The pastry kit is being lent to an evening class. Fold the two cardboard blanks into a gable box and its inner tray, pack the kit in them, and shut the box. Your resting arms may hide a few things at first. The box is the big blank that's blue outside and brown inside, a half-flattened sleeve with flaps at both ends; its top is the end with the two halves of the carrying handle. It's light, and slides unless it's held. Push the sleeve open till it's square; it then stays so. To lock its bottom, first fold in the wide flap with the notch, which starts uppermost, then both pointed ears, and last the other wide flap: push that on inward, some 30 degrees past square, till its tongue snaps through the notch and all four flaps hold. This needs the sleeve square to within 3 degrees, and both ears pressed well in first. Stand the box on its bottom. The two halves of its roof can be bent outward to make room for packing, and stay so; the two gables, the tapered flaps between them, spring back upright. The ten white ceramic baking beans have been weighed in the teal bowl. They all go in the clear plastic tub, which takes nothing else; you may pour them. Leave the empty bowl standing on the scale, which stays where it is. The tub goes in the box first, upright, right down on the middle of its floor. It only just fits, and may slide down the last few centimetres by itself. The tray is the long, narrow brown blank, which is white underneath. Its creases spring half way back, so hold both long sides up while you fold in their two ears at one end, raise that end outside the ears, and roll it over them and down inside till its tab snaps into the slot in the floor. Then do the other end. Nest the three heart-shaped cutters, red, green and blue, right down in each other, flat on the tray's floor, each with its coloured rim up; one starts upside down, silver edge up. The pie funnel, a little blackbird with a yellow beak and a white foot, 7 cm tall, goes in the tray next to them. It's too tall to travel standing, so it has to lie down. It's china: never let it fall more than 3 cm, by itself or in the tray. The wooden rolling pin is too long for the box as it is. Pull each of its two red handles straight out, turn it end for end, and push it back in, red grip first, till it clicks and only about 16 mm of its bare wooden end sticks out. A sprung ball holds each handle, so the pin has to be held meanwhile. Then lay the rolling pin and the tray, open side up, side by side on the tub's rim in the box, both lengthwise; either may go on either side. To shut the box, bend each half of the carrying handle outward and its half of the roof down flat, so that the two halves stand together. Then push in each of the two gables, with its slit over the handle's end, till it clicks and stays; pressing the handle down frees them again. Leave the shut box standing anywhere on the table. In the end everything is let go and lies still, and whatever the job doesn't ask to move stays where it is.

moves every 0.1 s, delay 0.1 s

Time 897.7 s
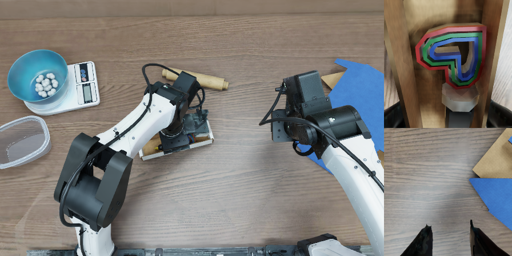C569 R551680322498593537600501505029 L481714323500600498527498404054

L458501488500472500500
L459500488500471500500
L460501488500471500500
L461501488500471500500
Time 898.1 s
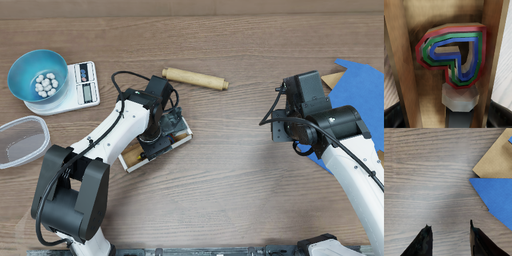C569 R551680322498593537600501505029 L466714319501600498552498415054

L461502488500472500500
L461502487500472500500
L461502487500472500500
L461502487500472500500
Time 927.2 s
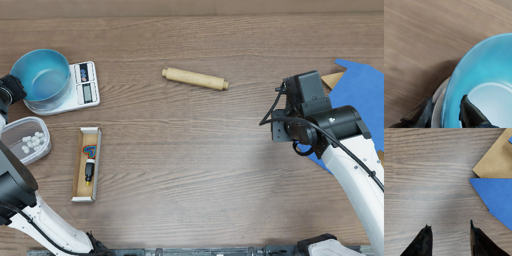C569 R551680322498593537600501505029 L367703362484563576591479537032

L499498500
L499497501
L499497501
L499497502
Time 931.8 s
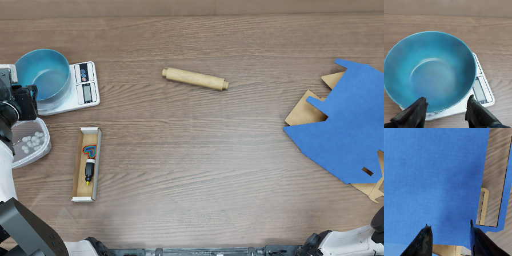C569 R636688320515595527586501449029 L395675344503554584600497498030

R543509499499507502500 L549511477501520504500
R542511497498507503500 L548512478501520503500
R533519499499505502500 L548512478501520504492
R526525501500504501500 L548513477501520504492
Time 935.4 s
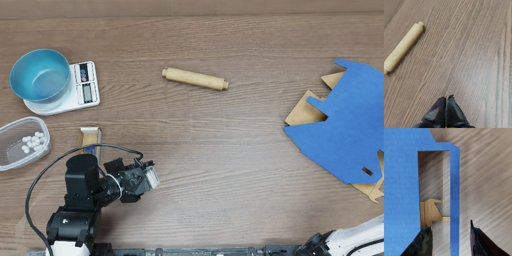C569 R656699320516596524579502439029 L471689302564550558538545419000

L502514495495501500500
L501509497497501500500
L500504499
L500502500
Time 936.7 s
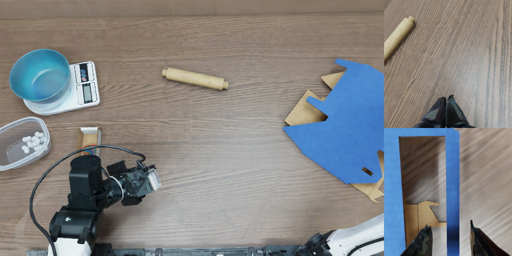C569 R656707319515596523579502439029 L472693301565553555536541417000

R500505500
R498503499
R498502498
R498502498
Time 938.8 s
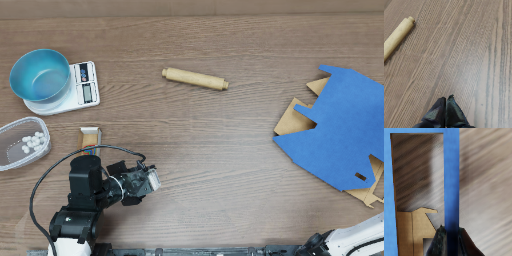C569 R647712319512597522585502447009 L472693301565553555536541417000

R457486518504481498491
R457487518504481499491
R456488518504481499491
R456489518504481499491
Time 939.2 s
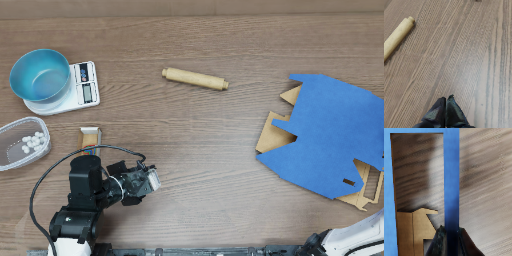C569 R634712323508597524593502463009 L472693301565553555536541417000

R456489517505482499491
R457490518504483499491
R457490518504484500491
R459490522504486500491
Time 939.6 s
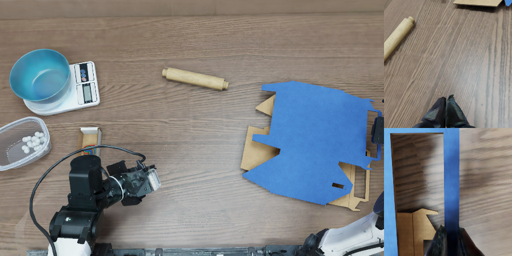C569 R621712327503597525598502481009 L472693301565553555536541417000

R461490523504488500491
R462490525504490500491
R463491525504492500491
R464491525504494500491
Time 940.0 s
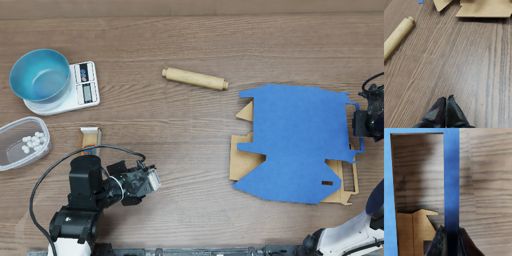C569 R609712333499597525600502495009 L472693301565553555536541417000

R464490525504496500491
R469491523504498500491 L514506496
R473491522504499500491 L527511492499500500500
R478491520503499500491 L534517489496499500500
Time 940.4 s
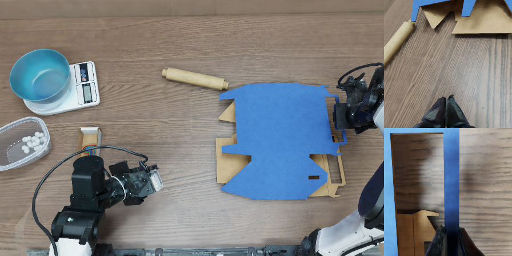C569 R597712339497596526600503503009 L475694300567551554534544417000

R477491521503499500491 L533515493495494500500
R476492524503499499491 L532515497495492501500
R477494522503499500491 L526515500494490502500
R477495521502499500491 L525514502495489502500
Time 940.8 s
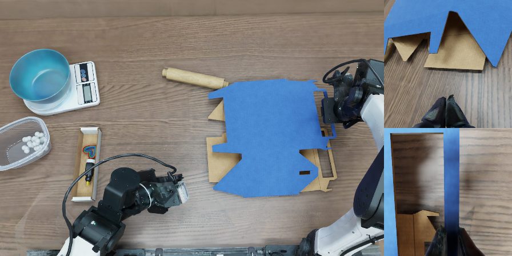C569 R589711343496596527600502508009 L490697296570551549528543414000

R477494522502499500491 L529510503498489500500
R477493523503499500491 L529507503499490500500
R477493520502499500491 L529508502499490500500
R478493518 L533504503500491499500
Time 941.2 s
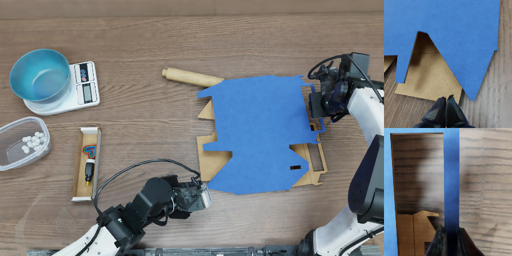C569 R582711347495596527599502512009 L502703293568555548528541413000

R479493517502500500491 L535499505501491498500
R486494513 L536498505501492498500
R493495509 L536498505502492497500
R497495508 L534497504502493497500
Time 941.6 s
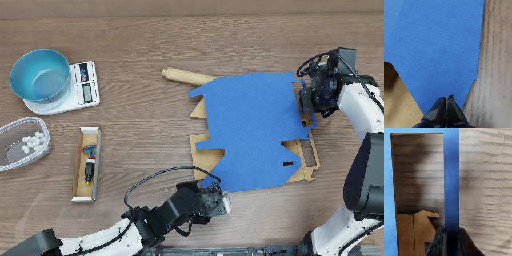C569 R577711350494596527599502514009 L513708291567556549529541413000

R497495508 L526496504502493497500
R497495508 L522494505502494497500
R497495508 L521494505502494497500
R497495507 L521494505502495497500
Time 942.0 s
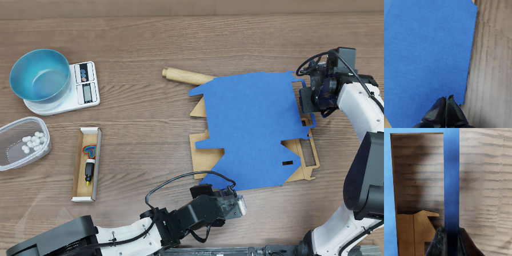C569 R577710350495596528599502514009 L520710290565556551531542414000

R498496504 L519493504501495497500
R499498503 L516492504501496497500
L515492504501496496500
L515494503501496497500
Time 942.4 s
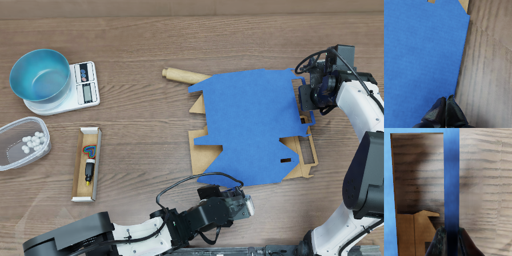C569 R576710352495596528599502512009 L524711290564556552532542415000

L515494503502497497500
L515492503502497497500
L512492503502497497500
L510491503501497497500
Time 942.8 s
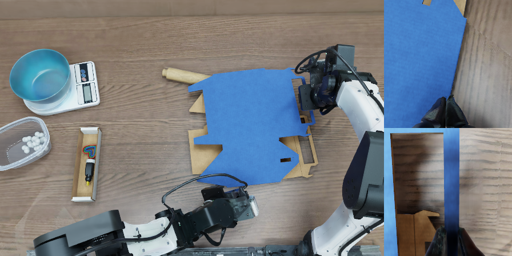C569 R576710352495596529599502512009 L527712290564556552532542415000

L508491504501497497500
L508491504501497497500
L508491503501497497500
L508491503502497497500
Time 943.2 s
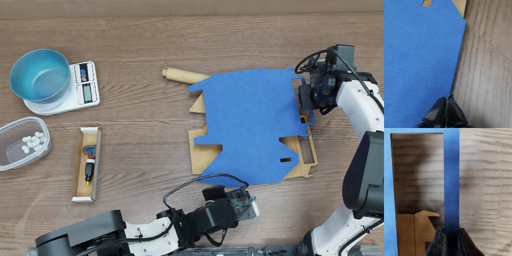C569 R576710352495596529599502512009 L527711290564556553533542415000

L505494503501498498500
L502497502
L501498501
hold
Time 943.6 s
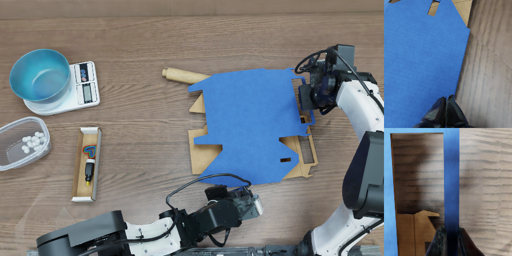C569 R576710352495596529599502512009 L529710291564554554536542416000

hold
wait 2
L499513502500500501500
L498525504499499502500
L498532504499500503500
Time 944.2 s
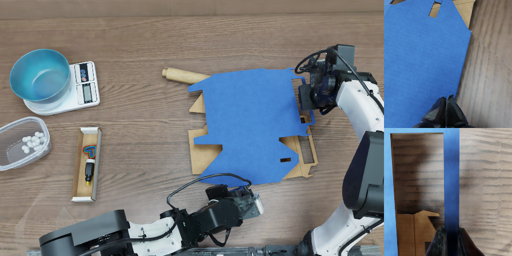C569 R576710352495596529599502512009 L530711291564553555536542417000

L497531504
L497524504
L496521504
L497512505500501500500
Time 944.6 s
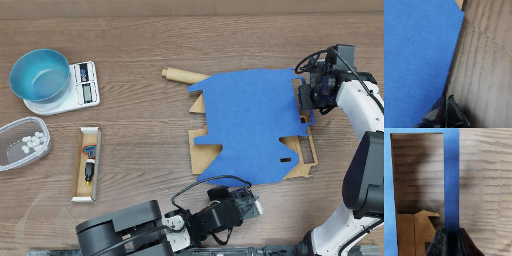C569 R576710352495596529599502512009 L530720292563554555536542417000

L499505505
R502494492 L498501504
R505489484500501500491 L499501502
R505484478 L499501501
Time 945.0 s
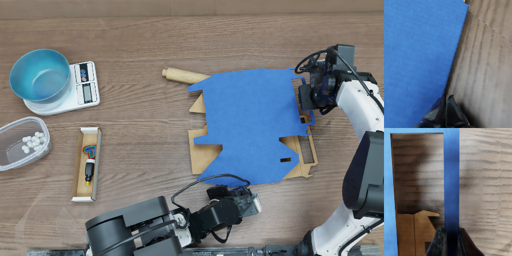C569 R576710352495596528599502512009 L530721293563554556537542417000

R505479474
R505479471 L498501502
R505484468 L498501502
R505490465497500501491 L498501503
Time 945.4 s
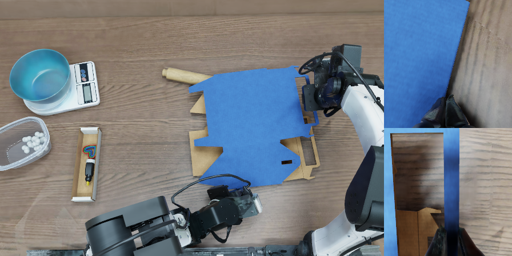C569 R577703349496595532599501511009 L531721293564554554536541416000

R504492463496499501491 L497501503
R503495462496498501491 L496501503
R501496463497498501491 L496501503
R500500469497497501491 L496501503
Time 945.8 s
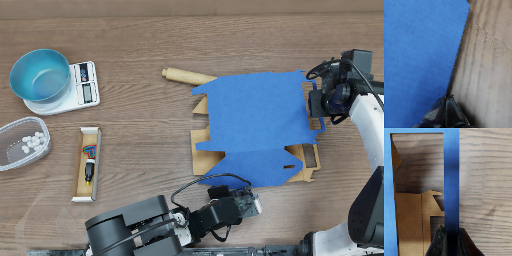C569 R579698342497595532600500509009 L531722293565554553534541415000

R499502470497497501491 L497500502
R499504471496497501491 L497500502
R499503470496497501491 L498500501
R499503473497497501491 L498500500
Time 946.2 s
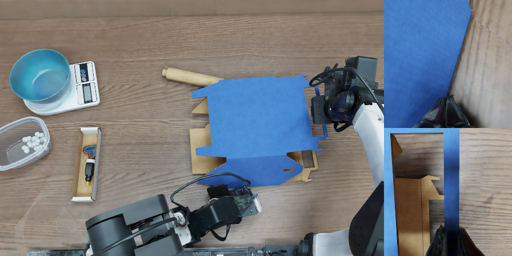C569 R579697337497595532600500509009 L531721293565554553535541416000

R498504474497496501491 L498501500
R498504475497496502491
R497504475497496502491
R497504475497496502491
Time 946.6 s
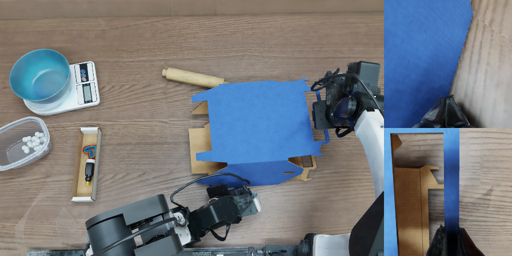C569 R579696334497595532600500509009 L530721294564554554536542416000

R497504478497496501491
R497505481497497501491
R498506483497497501491
R498506483497497501491
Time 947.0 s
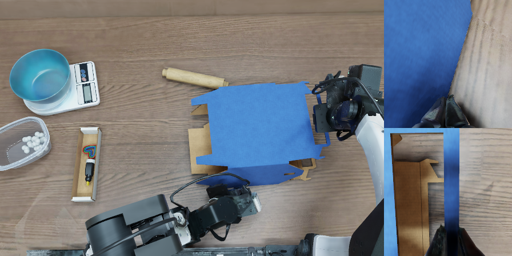C569 R579696332497595532599500510009 L530722294564554554536542416000

R498506484497497501491
R498505484497497501491
R498504488498498501491
R498503493
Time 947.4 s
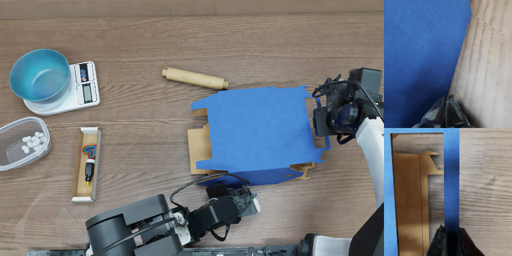C569 R579697330496595531599500511009 L530722294564554554536542416000

R499502496
R500501498
hold
hold
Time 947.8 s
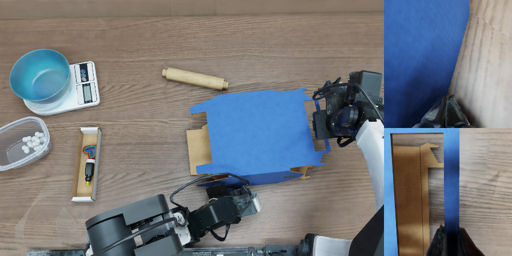C569 R579697328495595530599501512009 L530722294564554554536542416000

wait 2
R501500497
R501500495
R501500496
R500500498
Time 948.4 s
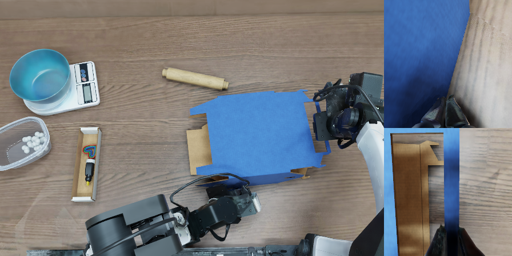C569 R579697327495595530599501512009 L530722294564554554536542416000

hold
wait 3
L496492494
L491484489
R500500500500500500521 L486470490501500498500
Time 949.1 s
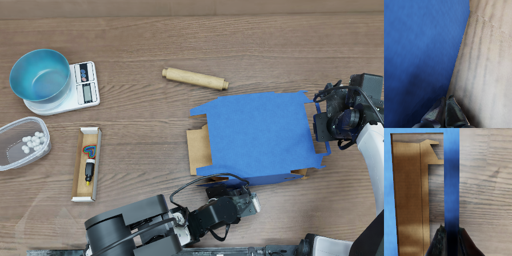C569 R579697326495596529599501512009 L529722293563556554535542416000

R501499501500500500521 L485458494502500496500
R501498503501501500515 L485454498502499495500
R501498504 L490466499502499496500
R501498504 L488468498501500496500
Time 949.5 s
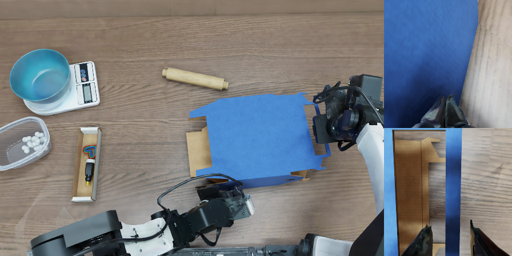C569 R578698326495596528599501514029 L524710291564554555536542417000

R501498503 L483469496
R501498503 L482459496501500497500
R501498503 L491465497502501495500
R501498503 L488468499498505494500
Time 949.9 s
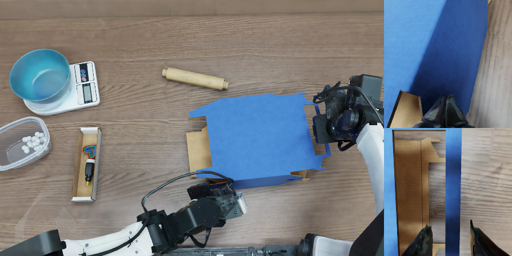C569 R578698326495596528599501514029 L518700290563553556537542417000

R501498503 L481471501494508495500
R501498503 L484466500494510492500
R501498502 L489469499491516490500
R501498502 L489477500487520490500
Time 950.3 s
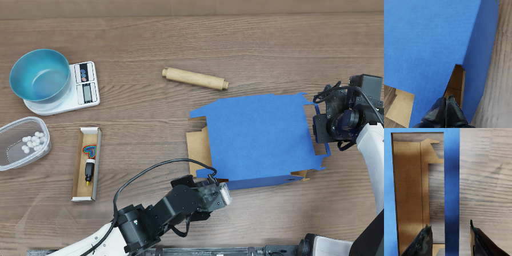C569 R578698326495596528599502513029 L508693293564555553538536415000

R500486504501499500500 L489478500484523488500
R500473506502499500500 L492476497483526485500
R486471504498499500508 L493472501484528483500
R473477501494499499508 L493472506485529482500
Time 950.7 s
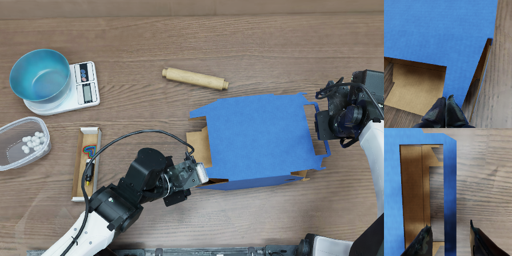C569 R578693327495596528599502512031 L498692298572561534532515406000

R463489498491499499515 L500474516492525483500
R462498498489501498511 L508475525500521484500
R464506496487503497505 L509480531504516488500
R477506497491504497500 L507484520504511491500
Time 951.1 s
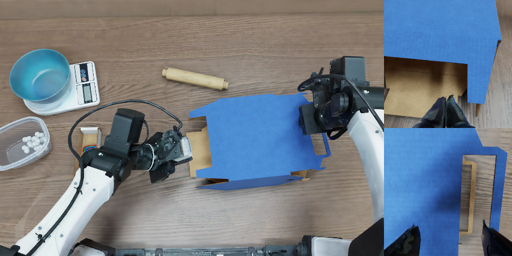C569 R566688326493598520599504516047 L495690307582556513517498402000

R476505497491504496512 L507488523504509493500
R471504495489503496512 L508490528503507494500
R464505496488502496505 L507493535502506495500
R465506495488503496512 L506493521501505495500
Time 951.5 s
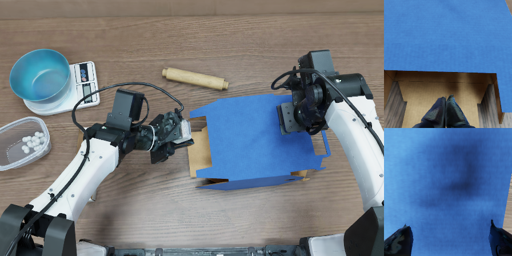C569 R556688324495599509599504514058 L496689316584553509512499401000

R468505495489504496512 L505492509502504495500
R472504495490504496505 L505491501502503495500
R479504496492504497500 L505491500501503496500
R489504497494503497500 L505491500501503496500
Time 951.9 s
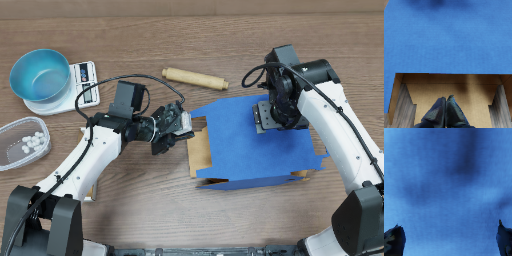C569 R544689323496600499599504512069 L497689320584553508510499401000

R496504498496502497500 L504491500501503496500
R498504498497501498500 L504493500500502497500
R498504498497499498500 L502496500
R498505498497499498500
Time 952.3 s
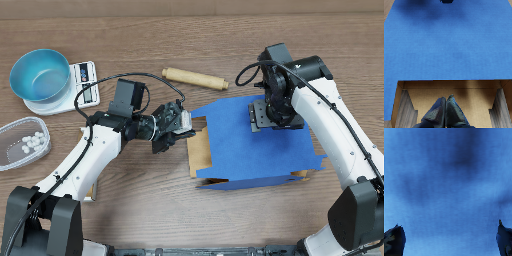C569 R543689323497600497600503509069 L498687320586550507508500400000

R498505498497499498500
R500510497497499497500
R501512496498499498500
R502514496498499498500
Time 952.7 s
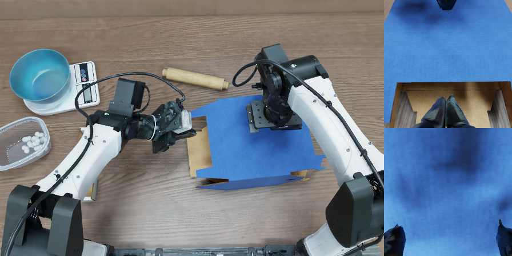C569 R542690322498600495600503510069 L498687320586550506508499400000

R503515494497499498500
R503516492496499498500
R503516491496499497500
R503517491496499497500
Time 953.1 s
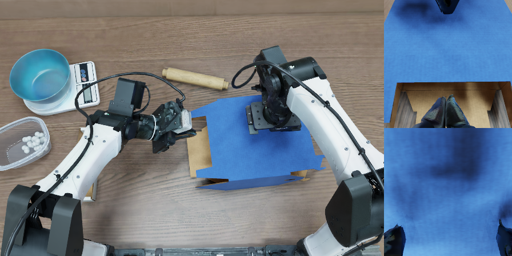C569 R542692322498600494600502510069 L498687320586550506508499400000

R503515492496499498500
R504514492496500498500
R504513492497500498500
R504512493497500498500
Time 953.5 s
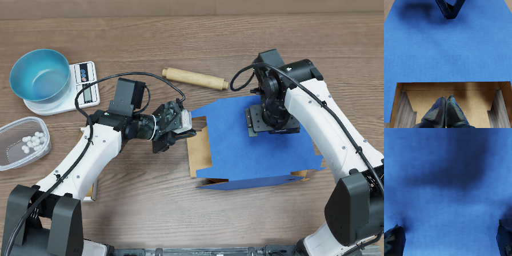C569 R542694321499600492599502510069 L498687320586550506508499400000

R504510493497500498500
R504510493497500498500
R504510493497500498500
R504510494497500498500
R504510493497500498500
R504510493497500498500
R504510493497500498500
R504510494497500498500
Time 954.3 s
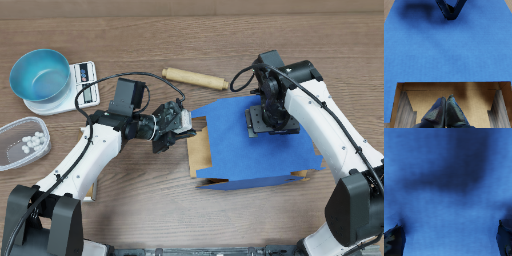C569 R542694320499600493599502510069 L498687320586550506508499400000

R504510494497500498500
R504510494497500498500
R504510493497500498500
R504510493497500498500
R504510494497500498500
R504509493496500498500
R504510493496500498500
R504510494496500498500 L513508497
R504510494496500498500 L525516493498500500500
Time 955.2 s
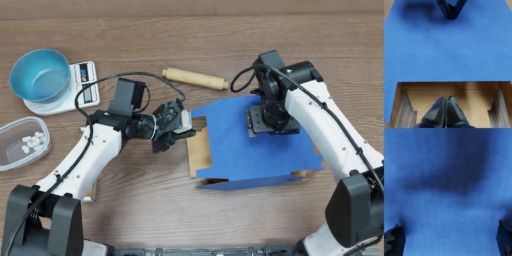C569 R542694320499600493599502510069 L498687321586550507508501400000

R504510494496500498500 L534526486494500501500
R504509494497500498500 L526530481489499502500
R504510494496500498500 L518530485490498503500
R504510493496500498500 L513528490492497502500
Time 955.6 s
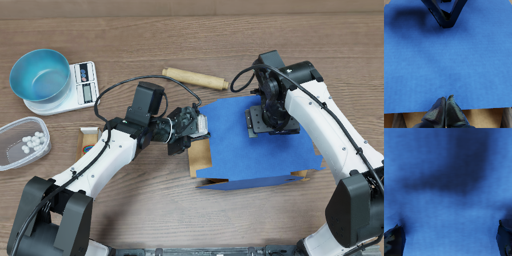C569 R542694320499600493599502510069 L507691320587549507506503400000

R504509494496500498500 L511528491494498502500
R504510494496500498500 L507528491494498502500
R504509494497500498500 L508526492494499502500
R504509494496500498500 L510525493495499502500
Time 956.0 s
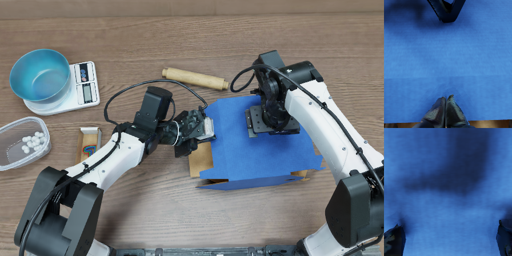C569 R542694320499600493599502510069 L511696320587548508507503400000

R504510494496500498500 L512521494496498502500
R504509494497500498500 L512516495496497502500
R504510494496500498500 L509514494496498503500
R504509493496500498500 L506513494496498503500
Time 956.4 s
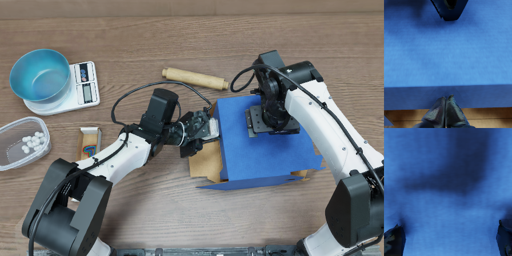C569 R542694321499600493599502510069 L514698321587548509508503400000

R504509493496500498500 L497511480497499502500
R504510493496500498500 L488509467
R504510493496500498500 L481507456
R504509493496500498500 L485498466
